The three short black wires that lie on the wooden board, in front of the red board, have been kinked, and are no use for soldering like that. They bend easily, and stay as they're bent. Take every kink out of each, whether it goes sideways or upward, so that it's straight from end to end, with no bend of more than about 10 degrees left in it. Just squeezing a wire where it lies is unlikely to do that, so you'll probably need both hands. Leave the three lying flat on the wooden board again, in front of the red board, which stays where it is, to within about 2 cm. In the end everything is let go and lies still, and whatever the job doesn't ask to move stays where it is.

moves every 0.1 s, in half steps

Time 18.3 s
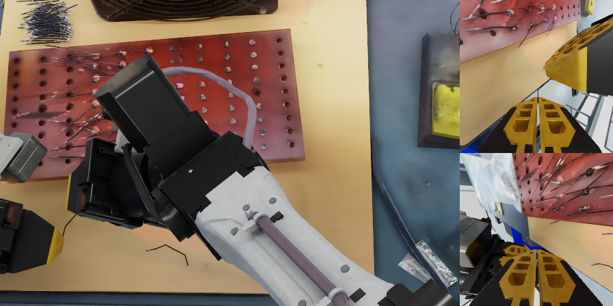C573 R448694295426568502568574495000 L444698284565576499573437472000

R503504497504494500500 L521488477
R503504497 L520490478
R503504497 L518494479
R503504497 L516494479
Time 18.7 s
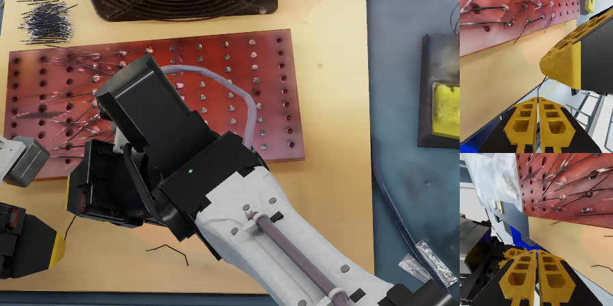C573 R448693295426567502567574498000 L445697282564576499573438472000

R503504497 L515496482498498494500
R506504498 L515496484498498494500
R506506498 L515496484498498494500
R504506499 L515496484498500494500
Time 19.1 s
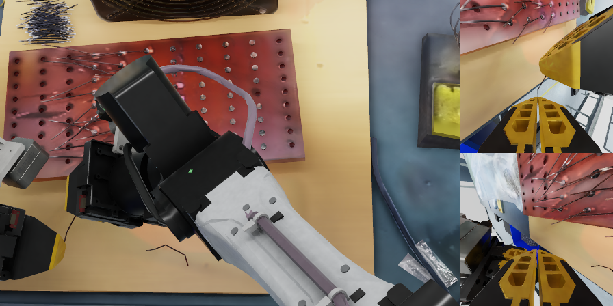C573 R448693294426567502567574499000 L445697282565576499573438472000

R503506497 L515496484498500494500
R504504499 L511498490
L508500493
L502500495
